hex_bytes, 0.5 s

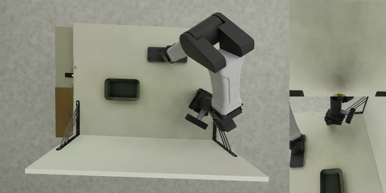R 282 678 -38, -1 100 2, -88 -2 48, 30. Camera 717, 1 100 -8, 100 -1 0

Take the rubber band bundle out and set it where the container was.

7F47F88A47E77EE7DEAA5
